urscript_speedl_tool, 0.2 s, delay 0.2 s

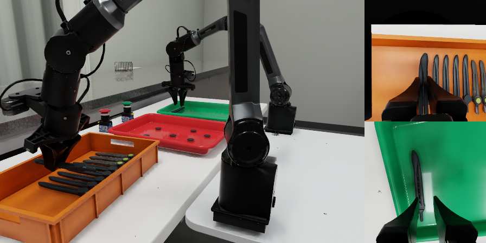R -12 241 1180, 5 99 16, 88 3 -48, 22. L -245 222 517, -33 93 18, 33 -6 94, 12. Camera 293, 0 27 96, 100 0 0

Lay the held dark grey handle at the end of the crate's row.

speedl(in_tool([-0.002, 0.001, -0.003, -0.02, -0.01, 0.00]), a=5) # right
rq_move(200) # right
speedl(in_tool([0.003, -0.003, -0.001, 0.01, 0.02, 0.01]), a=5) # left
rq_move(255) # left
